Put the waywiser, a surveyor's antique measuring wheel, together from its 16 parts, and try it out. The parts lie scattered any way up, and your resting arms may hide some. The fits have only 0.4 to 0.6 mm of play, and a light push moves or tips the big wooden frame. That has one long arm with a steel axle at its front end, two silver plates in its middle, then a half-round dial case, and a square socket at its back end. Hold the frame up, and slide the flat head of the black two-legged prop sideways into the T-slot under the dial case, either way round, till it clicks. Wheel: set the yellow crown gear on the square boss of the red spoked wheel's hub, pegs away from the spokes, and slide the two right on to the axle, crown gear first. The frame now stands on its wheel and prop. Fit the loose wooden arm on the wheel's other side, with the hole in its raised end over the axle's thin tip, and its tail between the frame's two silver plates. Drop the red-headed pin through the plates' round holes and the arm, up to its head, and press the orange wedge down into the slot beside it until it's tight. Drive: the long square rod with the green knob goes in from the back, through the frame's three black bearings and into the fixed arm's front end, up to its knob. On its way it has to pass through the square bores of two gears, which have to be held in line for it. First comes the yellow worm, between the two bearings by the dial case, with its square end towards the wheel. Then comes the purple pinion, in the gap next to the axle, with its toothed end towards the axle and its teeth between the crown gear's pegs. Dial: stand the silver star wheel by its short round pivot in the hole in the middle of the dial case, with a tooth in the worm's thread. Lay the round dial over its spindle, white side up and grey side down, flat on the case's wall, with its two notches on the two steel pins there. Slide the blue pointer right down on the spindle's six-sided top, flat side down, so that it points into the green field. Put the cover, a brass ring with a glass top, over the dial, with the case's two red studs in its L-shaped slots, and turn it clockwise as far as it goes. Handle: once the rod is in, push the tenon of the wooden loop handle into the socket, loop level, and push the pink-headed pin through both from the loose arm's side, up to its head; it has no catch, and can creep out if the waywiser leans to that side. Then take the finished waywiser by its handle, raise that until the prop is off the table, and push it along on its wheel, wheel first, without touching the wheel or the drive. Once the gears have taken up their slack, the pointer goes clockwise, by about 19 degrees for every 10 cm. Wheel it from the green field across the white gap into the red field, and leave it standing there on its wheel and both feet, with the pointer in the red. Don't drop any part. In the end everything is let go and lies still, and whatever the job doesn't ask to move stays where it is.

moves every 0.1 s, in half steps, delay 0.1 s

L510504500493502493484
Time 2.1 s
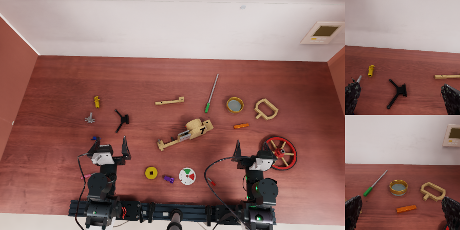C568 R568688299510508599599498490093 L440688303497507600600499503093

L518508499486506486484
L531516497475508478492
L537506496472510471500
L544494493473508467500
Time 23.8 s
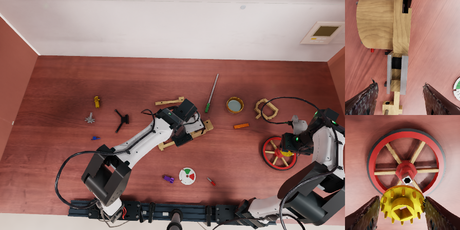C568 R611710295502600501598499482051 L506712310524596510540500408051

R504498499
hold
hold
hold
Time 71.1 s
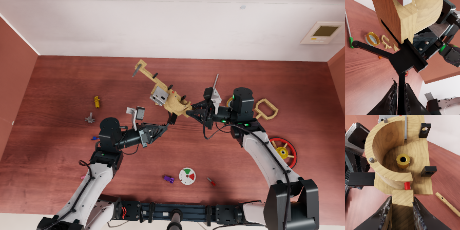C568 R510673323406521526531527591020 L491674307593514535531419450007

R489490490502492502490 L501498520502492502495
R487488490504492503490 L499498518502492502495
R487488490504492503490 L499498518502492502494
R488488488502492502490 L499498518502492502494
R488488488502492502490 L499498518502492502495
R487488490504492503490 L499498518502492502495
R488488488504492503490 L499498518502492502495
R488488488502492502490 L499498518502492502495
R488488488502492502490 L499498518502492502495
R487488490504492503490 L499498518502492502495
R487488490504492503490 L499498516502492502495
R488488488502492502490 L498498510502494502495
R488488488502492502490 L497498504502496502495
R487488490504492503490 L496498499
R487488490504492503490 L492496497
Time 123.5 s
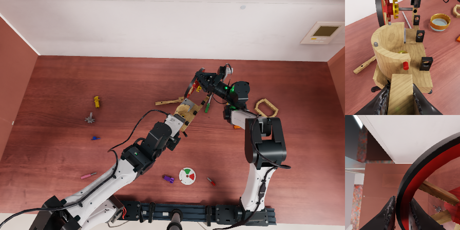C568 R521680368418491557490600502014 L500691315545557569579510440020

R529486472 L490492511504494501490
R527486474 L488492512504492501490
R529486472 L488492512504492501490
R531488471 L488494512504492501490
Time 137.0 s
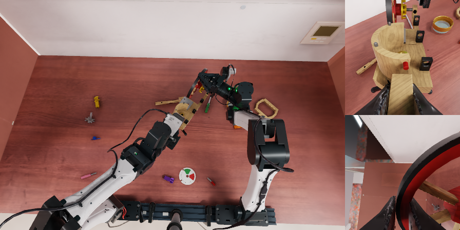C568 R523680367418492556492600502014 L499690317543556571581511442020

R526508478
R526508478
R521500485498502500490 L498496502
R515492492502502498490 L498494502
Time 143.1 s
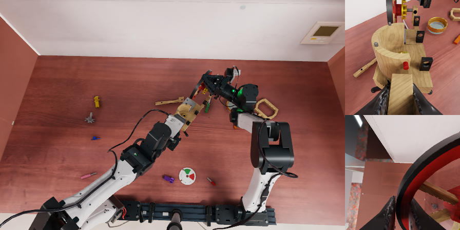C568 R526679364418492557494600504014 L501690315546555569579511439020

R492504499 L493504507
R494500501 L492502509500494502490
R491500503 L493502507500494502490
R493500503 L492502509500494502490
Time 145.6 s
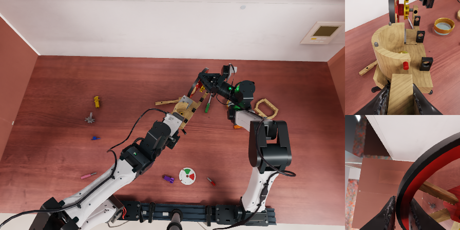C568 R522678365416493554496600507014 L499689317542555572582512443020

R471502514497494504490 L509506493498506500490
R471502514497496504490 L509506493498506500490
R471500514497496504490 L509504493
R473500514497496504490 L509504493
R476500510 L510504491498506498490
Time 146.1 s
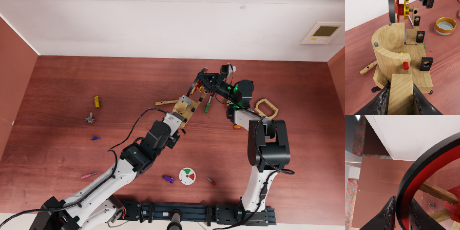C568 R521679366415493553496600507014 L498690318541555573582512445020

R483498507 L512502490498508498490
R489498504 L514504488498510498490
R491498503 L514504488498510498490
R493500503 L514504488498510498490
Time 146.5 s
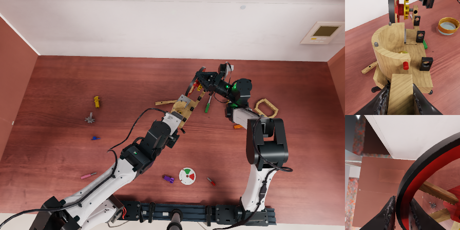C568 R520679367415493552496600507014 L498690318540555573583513446020

R495500503 L514504488498510498490
R496500501 L514504488498510500490
L514504488498510500490
L514504488498510500490
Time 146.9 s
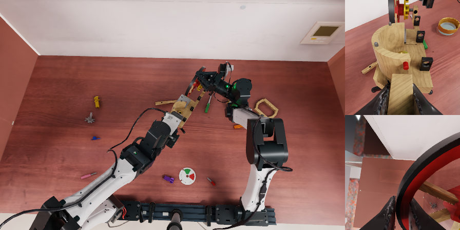C568 R520679367415493553495600506014 L497689318540555573583513446020

L512504490498508500490
L510504491498508500490
L507504493498506500490
L508504491498506500490
L508504491498506500490
L508504491498506500490
L507504493498506500490
L507504493498506500490
L507504493
L507504493
L507502493
L507502493
L507502493
L507502495
L507502495
L505502495
L505502495
L505502495
L505502495
L505502495
L505502495
L505502495
L505502495
L505502495
L505502497
L505502497
R515498494 L505502497
R526498488502504500490 L505502497
R529498486 L505502497
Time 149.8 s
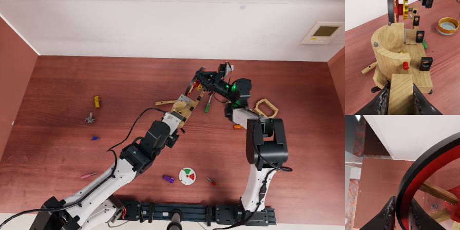C568 R520679367416493553495600505014 L498690318540556573583512445020

R533496483502504498490 L504498499
R535490484505504497490 L502494500
R535486484507504497490 L502492502
R535480482509504497490 L501488506
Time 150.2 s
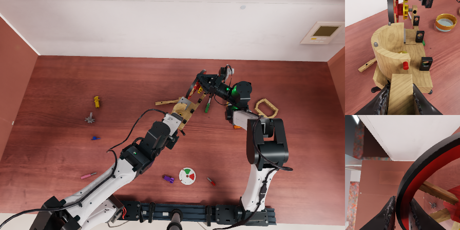C568 R522682366416494554494600502014 L498691317542557571581511443020

R536476480509502495490 L501488508
R538478480507502495490 L501488508504496499490
R534478481509500495490 L498488510504496499490
R525478486509498495490 L496488510504494499490
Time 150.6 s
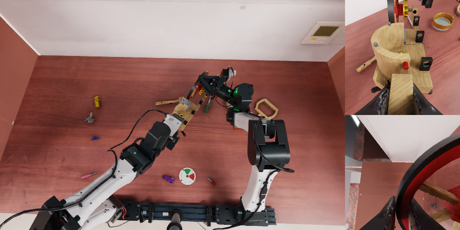C568 R523682365417494556494600502014 L499692316543557570580511442020

R516480488509498495490 L494488511504494499490
R516480488509498495490 L494488511504494499490
R518480489509498495490 L494488511504494499490
R520480491509498495490 L494490509504494499490
R520480491509498495490 L494490509504494499490
R520480489509498495490 L494490509504494499490
R522480489509498495490 L494490509504494499490
R516482488507496495490 L494492509504494501490
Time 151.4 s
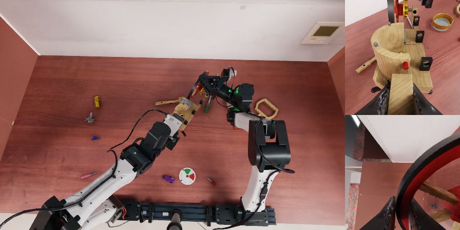C568 R524681365418493556494600503014 L499691316543556570580511441020

R512492490505496497490 L493494507502494500490
R506498491 L489498506500494500490
R503502492 L489500506500492500490
R503502492 L489500506500492500490
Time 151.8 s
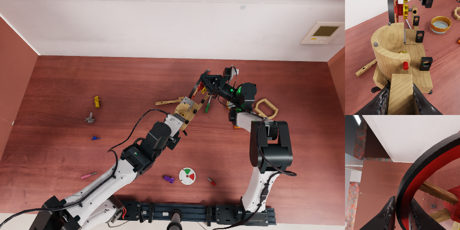C568 R525679365417493556495600505014 L500690316544555570580512441020

R503502494 L489500506500492502490
R503502494 L489500506498494500490
R503500496 L489498506500494500490
L489498506500494500490
L491498505
L493498505
L493498505
L493498505
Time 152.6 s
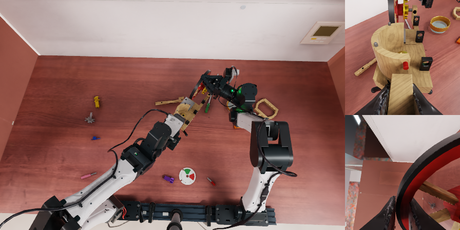C568 R525680364417493556495600505014 L500690316545556570580511440020

L493498505
L493500505
L493500505
L493500505
L493500505
L493500505
R500500500500500500516 L493500505
R500500500500500500516 L493500505
R498500500500500500513 L495500503
R491502503 L504496501
R489502502 L509496497
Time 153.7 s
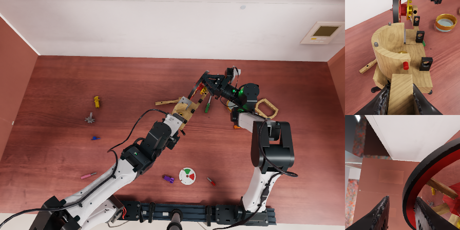C568 R527680363416493554496600507029 L498691317541556572581514443020

R491502503 L511496496499504496490
R512502490495502503500 L509496495499504496490
R536504478493502505500 L509498495499504496490
R550508468493502503500 L509498495499504496490
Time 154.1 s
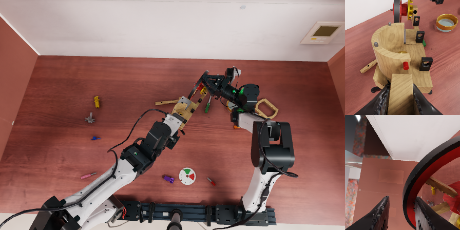C568 R527679361416493554496600507029 L498691317541556572581513443020

R565512464496502501500 L507498497
R543512473 L509476497501498496490
R513524482489494502500 L512456498501494496490
R496528489488492502500 L505430493500488502490
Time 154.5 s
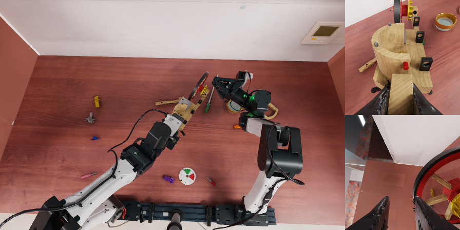C568 R537677358419491558497599511029 L497693316539560570582512443020

R493526491488492502500 L499398496506482503490
R493526493489494502500 L485394493511474506490
R493526493489494502500 L467402491513466510490
R495524495489496502500 L450428486515460517490
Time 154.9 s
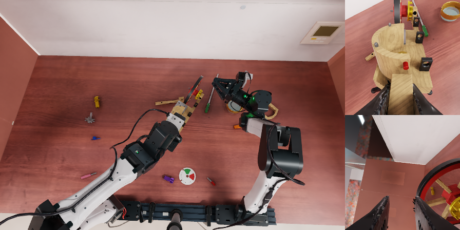C568 R537678358418492557496599510029 L496686312529567568584517448020

R496520499491498503500 L442448484519458521490
R498518502494498501500 L438474486522458526490
R500516502 L434488485523460530490
R500516502 L433486489529462533490
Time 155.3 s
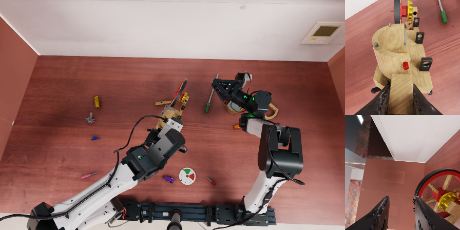C568 R536678357417492556496600508029 L488685306506569572587532462020

R501514504 L429490490532464538490
R501514504 L429490490540466541490
R499512504 L425494490545468544490
R500504502 L427506488549470547490
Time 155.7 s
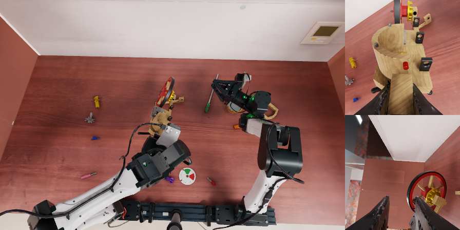C568 R536680357417493556495600506029 L482685303489561578585547475020

L429514490553474545490
L434516493550478541490
L440512496543482533490
L448502497538486529490
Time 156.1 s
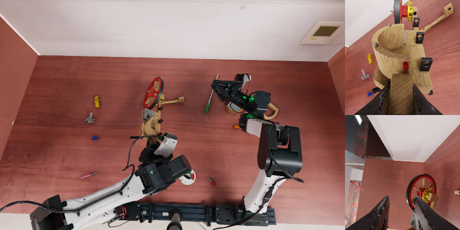C568 R536680357417493556495600506029 L476691301478550584580559486020

L454498498536488526490
L458496499532490528490
L458492499530490527490
L460492497528490527490
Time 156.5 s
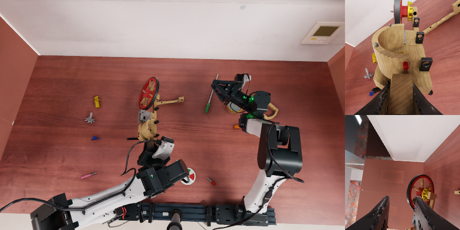C568 R536680357417493556495600506029 L473695300475543587579561492020

L460492497528492527490
L462494496528492525490
L462490496526492527490
L466482498526492527490
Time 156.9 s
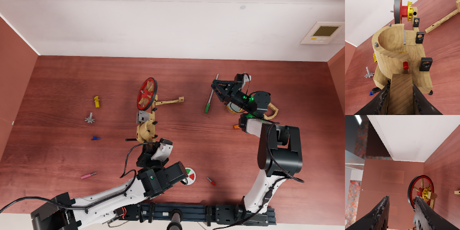C568 R536680357417493556495600506029 L471698300474541587578563494020

L469478501524492524490
L470478499524492524490
L470478499524492524490
L470478499522494524490
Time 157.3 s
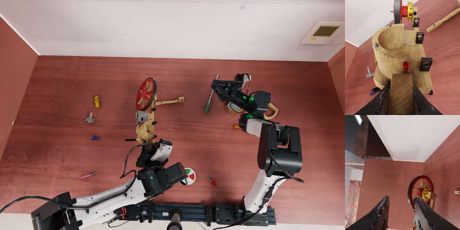C568 R536680357417493556495600506029 L471698300473539588577564495020

L471476501523494522490
L477474504521494518490
L483470505520494513490
L487472504516496511490
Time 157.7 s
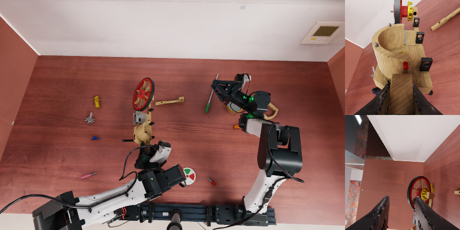C568 R536680357417493556495600506029 L469698299470534589573568499020

L491478505513496508490
L493484503509496508490
L496490501505498505490
L500494502
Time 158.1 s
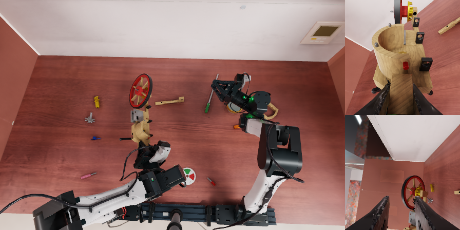C568 R536680357417493556496600506029 L467696300467529590570571503020

L502496502
hold
hold
hold
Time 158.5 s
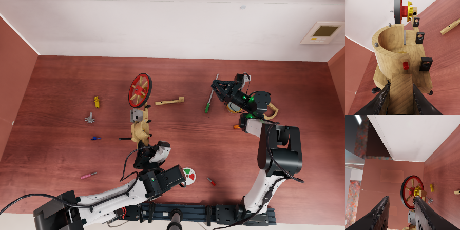C568 R536680357417493556496600506029 L467695300467528590570572504020

hold
hold
hold
hold
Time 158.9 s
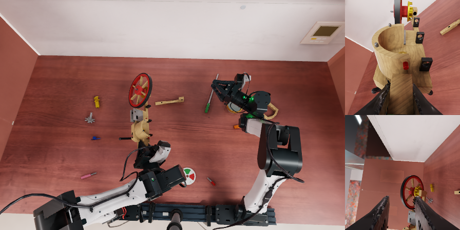C568 R536680357417493556496600506029 L467695300467528590570571504020

L499510506500496490490
L496520510499492482490
L495532515503486472490
L493544519504484466490
L495552519504482462490
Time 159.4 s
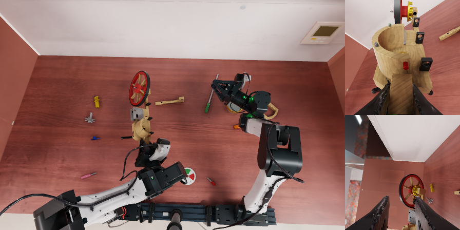C568 R536680357417493556496600506029 L469696303467528590580559511020

L493554517504484462490
L495552517505484458490
L493552517505486458490
L493552515505486458490
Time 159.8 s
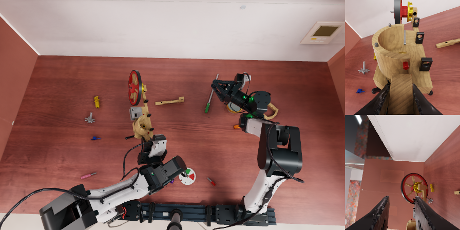C568 R536680357417493556496600506029 L469701307465529589590538523020

L492556513503488460490
L492560509498490461490
L493560505493494466490
L496556501491496470490
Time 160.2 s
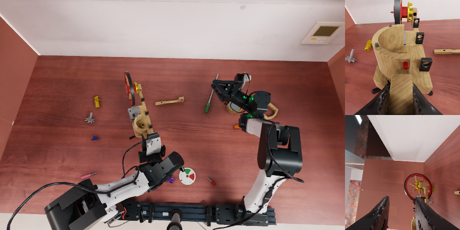C568 R536680357417493556496600506029 L469706310465531588593518531020

L500546498491500480490
L503542496490502484490
L503542494490504486490
L501544494488504486490
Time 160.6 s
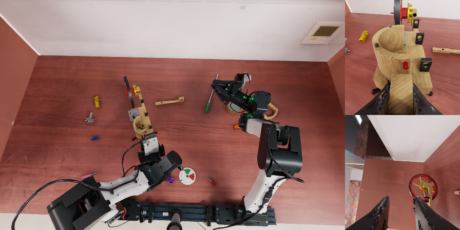C568 R536680357417493556496600506029 L469709310467534588594509532020

L499546492488504486490
L501546492488504486490
L501540494489504490490
L501534494489504494490
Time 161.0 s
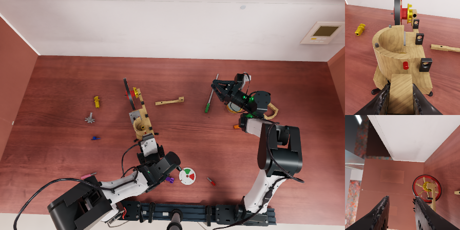C568 R536680357417493556496600506029 L469712310469537588595503532020

L501528496488504496490
L501526496490504498490
L501526496490504498490
L501524496490504498490
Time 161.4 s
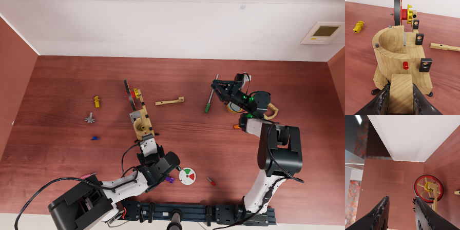C568 R536680357417493556496600506029 L469712310469538587595502532020

L501522496492504499490
L501514496494502499490
L501514496494502499490
L503514496494502499490
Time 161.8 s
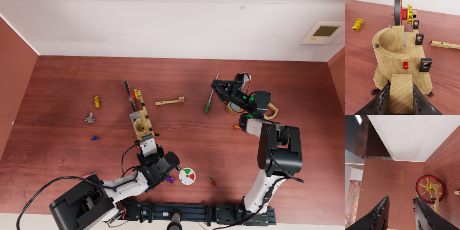C568 R536680357417493556496600506029 L469713309470539587595502532020

L503512496494504501490
L503512496494504501490
L503512496494504501490
L503512496494504501490
L503512496494502501490
L503512496494502499490
L502510498
L504508499
